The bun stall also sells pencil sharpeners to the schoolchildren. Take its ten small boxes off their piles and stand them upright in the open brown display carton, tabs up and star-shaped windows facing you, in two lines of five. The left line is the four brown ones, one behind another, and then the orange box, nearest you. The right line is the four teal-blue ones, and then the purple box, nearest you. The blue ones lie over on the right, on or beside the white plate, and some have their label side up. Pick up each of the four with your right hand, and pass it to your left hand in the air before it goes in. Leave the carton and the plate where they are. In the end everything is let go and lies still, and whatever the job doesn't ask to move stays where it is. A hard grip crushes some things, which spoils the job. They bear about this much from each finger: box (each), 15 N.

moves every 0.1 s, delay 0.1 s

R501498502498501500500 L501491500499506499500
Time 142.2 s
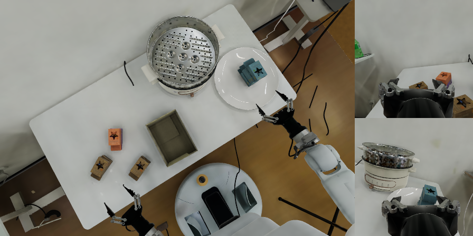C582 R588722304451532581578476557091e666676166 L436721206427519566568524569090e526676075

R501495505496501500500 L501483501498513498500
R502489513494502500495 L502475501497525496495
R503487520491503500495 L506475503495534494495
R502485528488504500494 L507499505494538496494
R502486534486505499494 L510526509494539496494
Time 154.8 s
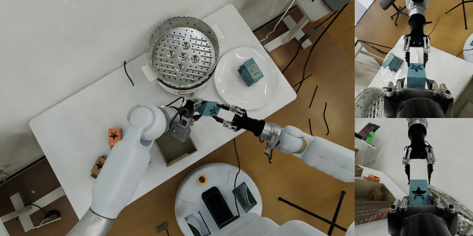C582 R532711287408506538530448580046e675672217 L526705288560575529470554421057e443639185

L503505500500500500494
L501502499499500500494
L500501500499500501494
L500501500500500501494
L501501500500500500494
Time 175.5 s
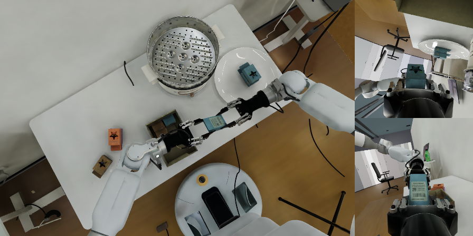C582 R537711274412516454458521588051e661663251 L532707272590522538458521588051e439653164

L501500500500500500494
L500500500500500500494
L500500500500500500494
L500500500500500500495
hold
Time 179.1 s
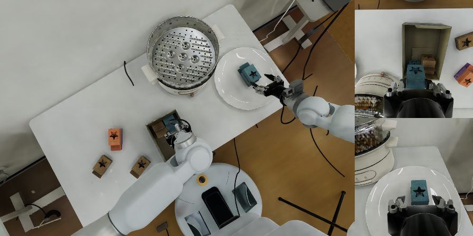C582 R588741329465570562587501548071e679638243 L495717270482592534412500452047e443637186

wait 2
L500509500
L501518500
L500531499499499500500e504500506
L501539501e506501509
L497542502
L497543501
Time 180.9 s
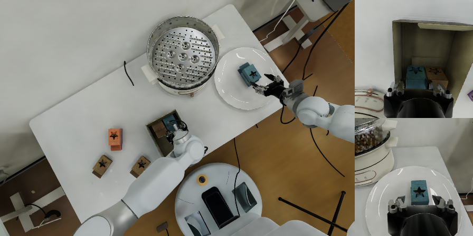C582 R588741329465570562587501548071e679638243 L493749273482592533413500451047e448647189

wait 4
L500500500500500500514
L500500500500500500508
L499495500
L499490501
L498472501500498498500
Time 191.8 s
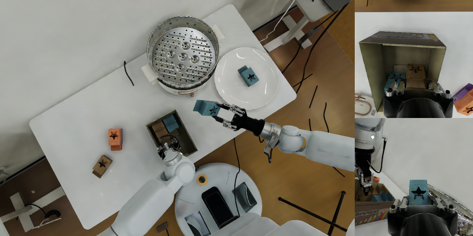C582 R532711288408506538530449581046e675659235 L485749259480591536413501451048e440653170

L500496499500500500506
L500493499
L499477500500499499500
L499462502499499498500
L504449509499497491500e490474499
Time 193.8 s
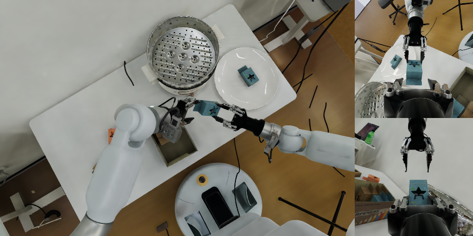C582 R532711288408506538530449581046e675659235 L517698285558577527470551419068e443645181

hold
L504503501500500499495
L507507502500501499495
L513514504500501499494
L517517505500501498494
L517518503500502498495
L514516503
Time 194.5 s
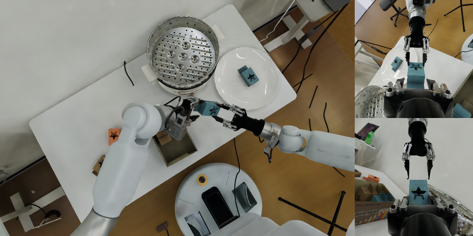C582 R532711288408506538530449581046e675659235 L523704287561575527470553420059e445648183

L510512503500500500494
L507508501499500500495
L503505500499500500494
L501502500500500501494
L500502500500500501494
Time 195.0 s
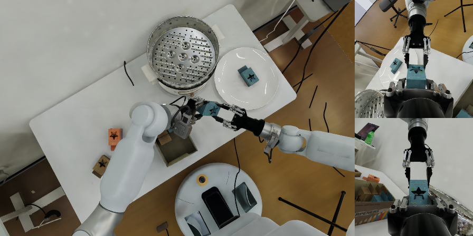C582 R532711288408506538530449581046e675659235 L526707288561575526470552420051e447650185

L501501499500500500494
L501500500500500500494
L500500500500501500494
L500500500500501500495
hold
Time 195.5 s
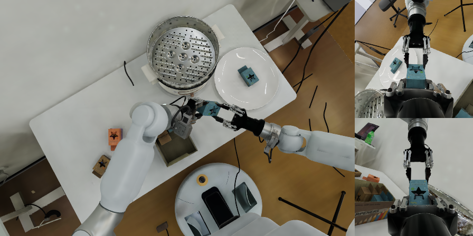C582 R532711288408506538530449580046e675659235 L526707288561575526470552420046e447650185

hold
L500500499500500500507
R500500500500500500526 L500500500
R500500500500500500526
R500500500500500500519
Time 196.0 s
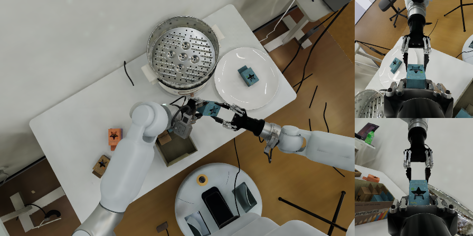C582 R532711288408506538530449580067e676659235 L526707288561575526470552420046e447650185

R500500500500500500505
R502500499
R504500499
R517500495 L499499500
R529500491499501499500
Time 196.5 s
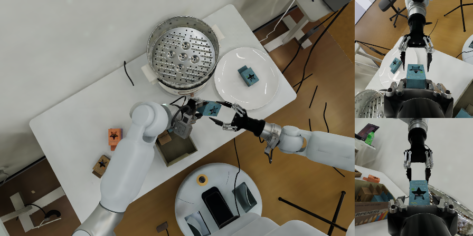C582 R534710287408505538531449580071e677656235 L526707288561575526470552420046e446649185

R542509496494506497500 L494496500
R550514504489510496500 L489492500
R552522516484513494500 L478487499501501504500
R551527526481516493500 L472483496502503509500
R548528532482517493500 L468481489504507518500
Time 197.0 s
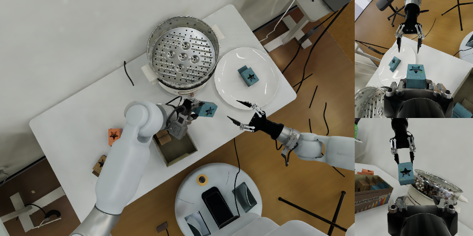C582 R557718293418521554545466582071e682640237 L519703287557578525465551421046e444645184

R545528533482517494500 L467483481506510524500
R543528535481517494500 L470492471506512528500
R541529537481517494500 L471501464506513530500
R539528540482517495500e500498500 L480513463506514531500e491470492
R537529541483517495500 L484522464506513531500e495472498
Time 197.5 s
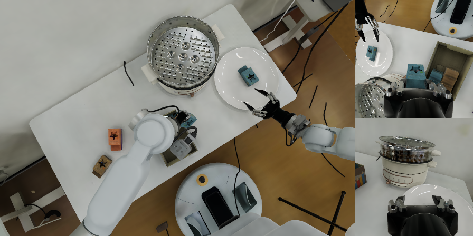C582 R578734311441550563568489572071e682633240 L502702273516595527429530436046e440634181

R531532540483518495500 L491532469505513529500
R524534539483518496500 L495537474504512527500
R510523532488513499500 L503530483502509518500
R503515523493509500500 L506522488501506511500e511485520
R499507511496505501500 L501510497501502506500e506482513
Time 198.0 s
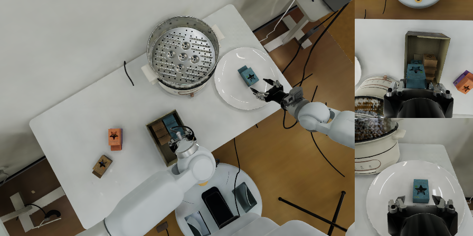C582 R590749326462570560584499555071e681643238 L500716263483593533413502450046e441628185

R499502505 L499502499500502503500
L499499501
hold
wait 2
L499508501
L499516501
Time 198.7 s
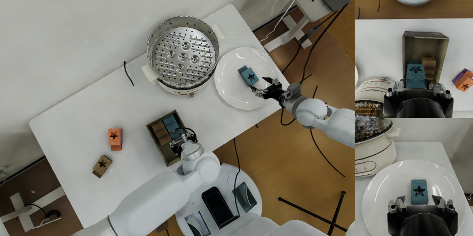C582 R589749327462571560585500553071e680647238 L499717264481592534412500452046e443625189

L499530500
L500539502500499499500e506508508
L499544500e507510509
L496542501
L497540501
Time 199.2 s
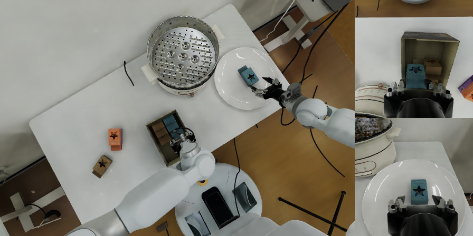C582 R589749327462571560585501553071e680647238 L499735265482592535412501452046e445630191

L498539501
L497529502
L497520501
L498511503
L500509502
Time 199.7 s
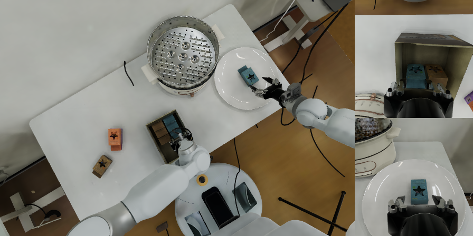C582 R589749327462571560585501553071e680647238 L498748266482592534413501451046e447637193

L500505501
L500502500
hold
hold
L500500500500500500514
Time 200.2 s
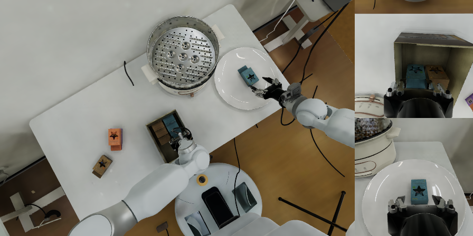C582 R589749327462571560585501553071e680647238 L498749266482592534413501451046e448638193

L500500500500500500508
L500495500500500500505
L500490500
L496474499500498498500
L493460497500496496500
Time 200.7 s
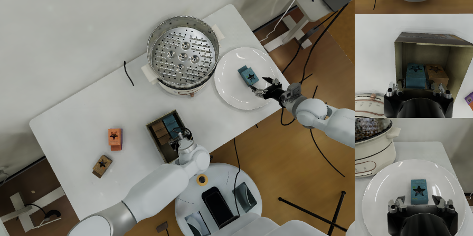C582 R589749327462571560585501553071e680647238 L497743265483593533414502450055e444635186

L477460491500487489500
L466468483500480482500
L450484477499474478513
L447495475499473476513e474509420
L442505472499471476509e483513421
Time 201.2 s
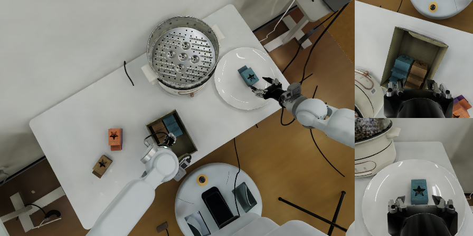C582 R589749327462571560585501553071e680647238 L479733256503596529440525424066e434631164

L443510471499471475500
L442512472498472475500
L439513472498471476500
L438514473498471477500
L438516471497471477500
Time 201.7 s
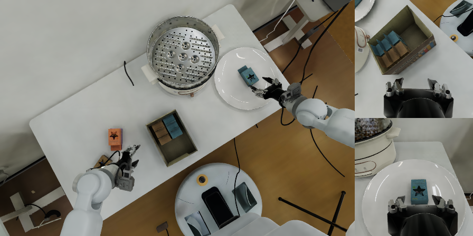C582 R589749327462571560585501553071e680647238 L453738242531588535500537407067e431635135

L438518472497471476500e505513477
L437519471497471477500e505517485
L438522470497471477500
L438522470497471476500
L440525471497472477500
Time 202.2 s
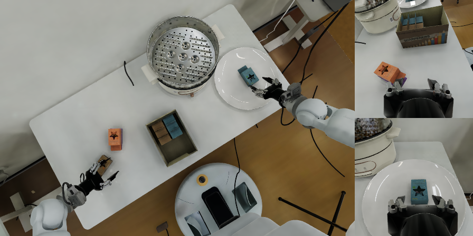C582 R589749327462571560585501553071e680647238 L425745229547571553559520422067e433643129

L442527472497473479500
L457523478497480484500
L469518485497486490500e511531520
L484508495499493496500
L493502499500497499500
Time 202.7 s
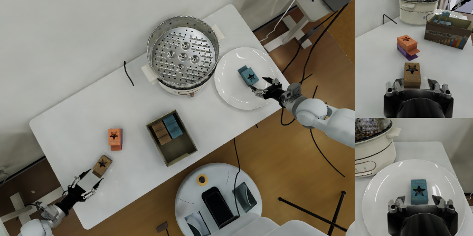C582 R589749327462571560585501553071e680647238 L407754220545561565583499444067e436655136

hold
hold
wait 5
R499502502 L500502502
R499504504501500500500 L500504503501499501500
R499504504 L500504503
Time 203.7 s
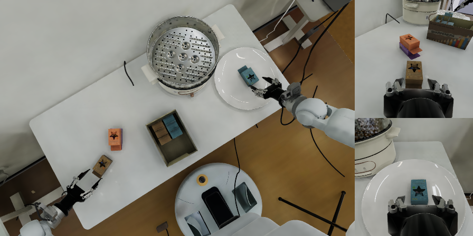C582 R589750328462570560585500553071e679648238 L406755221544561566583500444067e437657137

R499506503501499501495 L501505501500500501495
R498506504501499501495 L501506503500500501495
R500505502500500500494 L502505503500500500494
R497504502500500500494 L502506501499500500495
R497505503500500500494 L502506501
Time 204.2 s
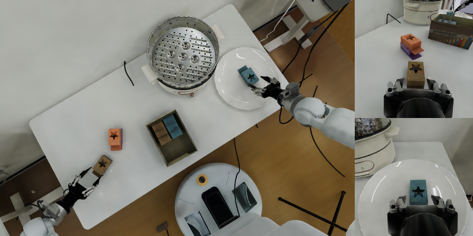C582 R589752330461569561585501553065e678651237 L407756223544561566583500445061e438658139

R498505502500500500494 L502506501
R498505503500500500495 L502506501
R497506503 L502507501
R497505503 L502507500
R497505502 L502507501500500501495
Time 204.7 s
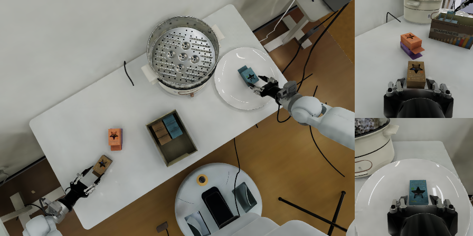C582 R588755332461570561585501553058e677654237 L408759224544561566583500445059e438659140

R498505503 L502507501500500501495
R498505502 L503506501500500500494
R498505503500500500495 L502504499500500500494
R497506503500499500495 L500502498500500500494
R497505503500499500494 L499501498500500500494
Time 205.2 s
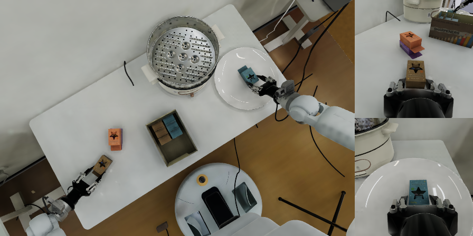C582 R587757333461569560584501553055e675657237 L409760225543561566584500445050e439660141

R499503501500500500494 L499501499500500500494
R499501500501500500494 L500501499500500500494
R500500500501500499494 L500501499499500500495
R501501499500500499494
R500500499500500500494
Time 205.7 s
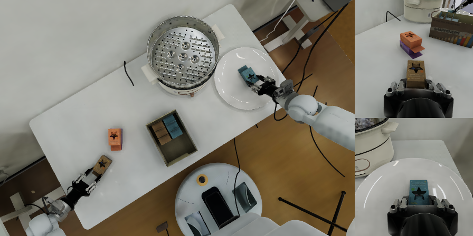C582 R586757334461569561585500553048e674658238 L409760225544561566584500445045e439660141

R500500499500500500495
hold
R500500500 L500500500
R500500500500500500507
hold
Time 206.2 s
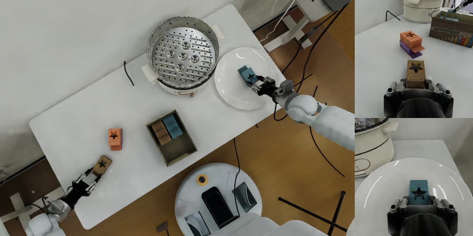C582 R586757334461569561585501553046e675657237 L409760225544561566584500445045e438659140

hold
R500493499501499500500 L501494501500502502500
R500487499503497501500 L503488501501503504500
R499471495509492502500 L512472506502510512500
R498460490514487503500 L523460510502518520500
R495459478518483503500 L540450520504525526500
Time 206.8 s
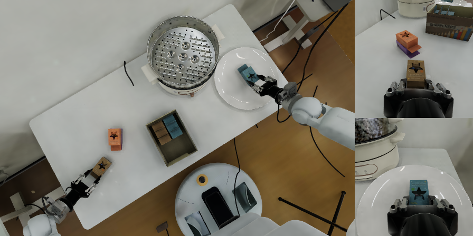C582 R584747331451559564579498562046e678650237 L410753224539570560574514435045e435649131

R494463470520481502500 L552453523504529530500
R488472459520479502500 L561456525504530531500
R485477455520479502500 L563458525504529531500
R481482454520480503500 L565462523503528529500e502492488
R476483456520481504500e503515486 L564465522503527528500e501499497
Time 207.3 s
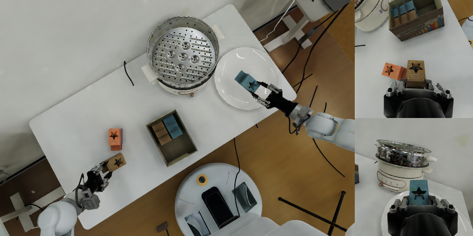C582 R575728313424529559552473581046e682640236 L433735233517587546516543411045e433633119

R472486460519482505500e502527480 L563469520503526527500
R469485463519483506500 L563472517502526526500
R464484469516487505500 L563475516502526526500
R459482473512490504500 L562477515502525527500
R453479477507494503500 L564480514501525527500
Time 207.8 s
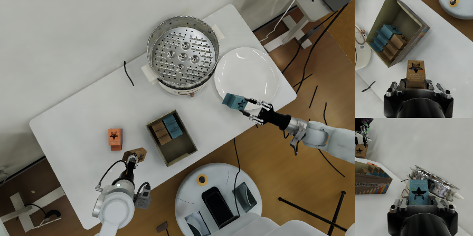C582 R558721293408508539530450581046e682651230 L459723242489588546454536419045e433636129

R450478481502498502500e493527487 L564482513501525526500
R448477486e490530488 L563486511501525526500e505523564
R449476493500500503500 L561490510501524526500e512524571
R461480498 L549497506500519519500
R472484499 L534501502499513513500
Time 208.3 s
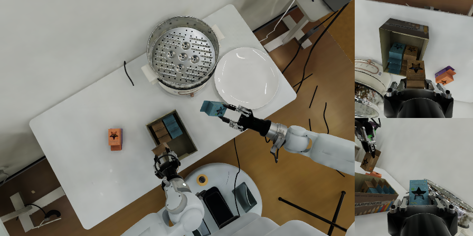C582 R535713287408507538529449581046e678662226 L487716248471578556416506447045e434644157

R487493500 L514500501499506507500
R494496500 L506500500e501495509
Le499494502
hold
hold
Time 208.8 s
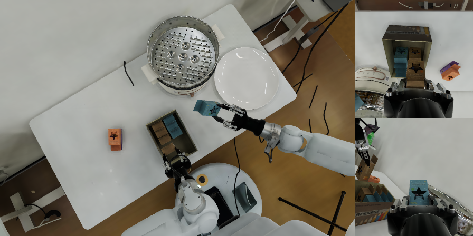C582 R532711288408506538530449581046e676665227 L490716249469576557413500451045e436645166

hold
L501508501
L501516501500500501500
L499531500
L499540501e506509508
L497544500e506510508
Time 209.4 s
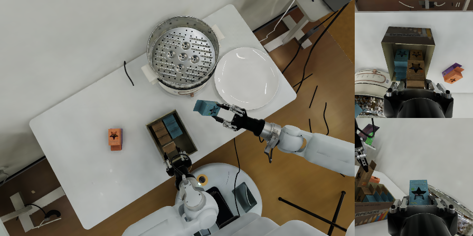C582 R532711288408506538530449581046e676665227 L491726250469576557413501451045e438649167

L496543502
L496541501
L497539500
L497529501
L496521501
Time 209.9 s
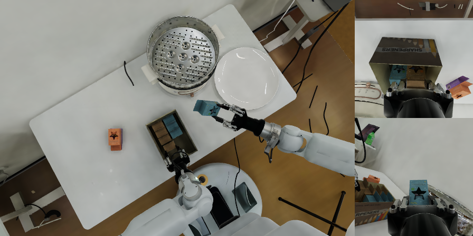C582 R532711288408506538530449581046e676665227 L490745251468576557413500452045e441654169

L497512503
L498509502
L499504501
L499502500
hold
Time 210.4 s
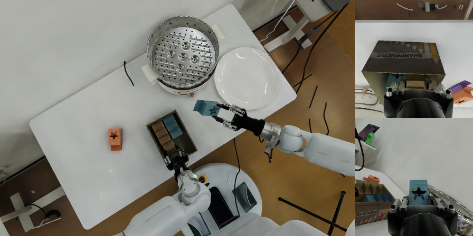C582 R532711288408506538530449581046e676665227 L490748252468576557413500451045e442656169

hold
L500500500500500500509
L500500500500500500509
L500496500500500500507
L500493500
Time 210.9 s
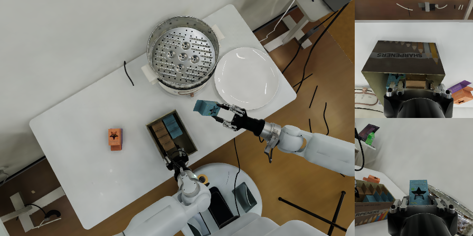C582 R532711288408506538530449581046e676665227 L490747252468576557413500451053e441654169

L500477500500500499500
L499463501499499498500
L504450508497497489500
L508445513495495481500
L511442527495493475515
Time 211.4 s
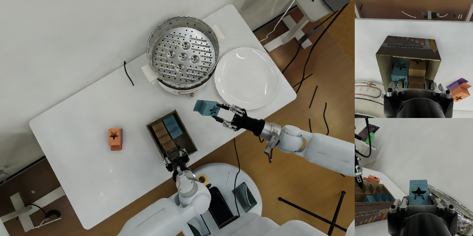C582 R532711288408506538530449581046e676665227 L492732252479584549416510447053e438648167

L517446533493492471515
L516450539493491470510e497482506
L516453542493491470500
L518458543491491470500
L521461544491490470500
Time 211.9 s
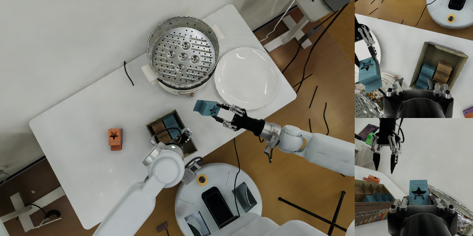C582 R532711288408506538530449581046e676665227 L505709268525591533439541433068e436641169

L522468543491490471500
L524474541491491472500
L518485530493494479500
L510493520495496487500
L504498508497498494500
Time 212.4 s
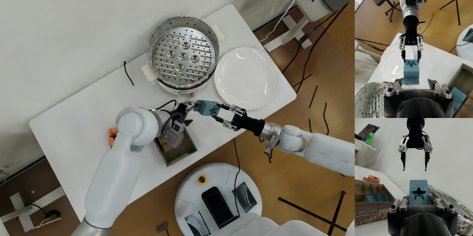C582 R532711288408506538530449581046e676665227 L517698284557577527468551420068e441644180

L501499502
hold
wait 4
L503503501501500500495
L507507503501500499495
L514513504501501499494
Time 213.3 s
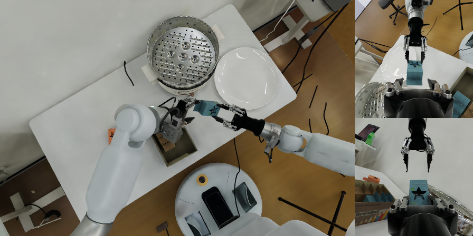C582 R532711288408506538530449581046e676665227 L518698285559576528470552420064e443646181

L519518505501501499494
L518518504
L515517503
L510511503500500500494
L508508502500500500495
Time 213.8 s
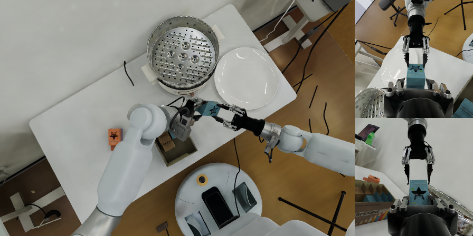C582 R532711288408506538530449581046e676665227 L526706287560575527470553421057e445649184

L503504502500500500494
L501503501500500500494
L500501501500500500494
L501501500500500500494
L501501500500500500494
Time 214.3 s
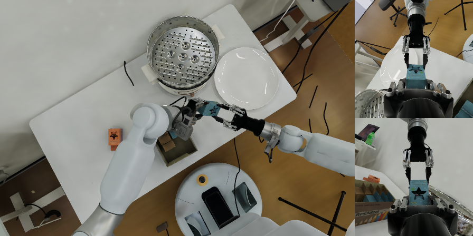C582 R532711288408506538530449581046e676665227 L527707288560575527470553421049e446650185

L501501500500500500494
L501501500500500500495
hold
hold
R500500499500500500526 L500499500500500500507
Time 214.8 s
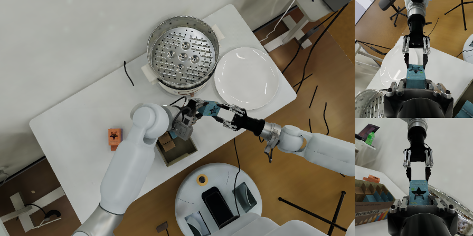C582 R532711288408506538530449581046e676665227 L527707288560575528470553421046e446650185

R500500499500500500526
R500500500500500500519
R500500500500500500505
R502500499
R504500499
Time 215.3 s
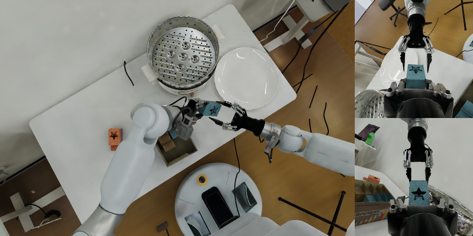C582 R532711287408506538530449581071e677663226 L527707288560575527470553421046e446650184

R515500495 L498497500
R526498491500501499500 L496496500
R538497488496505498500 L487492498501500501500
R545494486492507497500 L480488497501501503500
R545489492488510496500 L473487488503505512500
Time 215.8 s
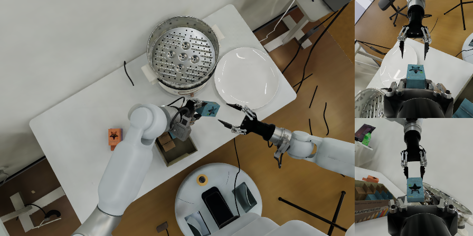C582 R546708284411507544536454581071e680647231 L522705287559576527468553421046e444647183

R544485501485512495500 L471488479505508519500
R540484510484512495500 L474495466506511527500
R536489514484510493500e430382594 L477503458506513532500
R535495519484509492500 L484510454506515533500
R539495525485510492500 L485516454506515533500
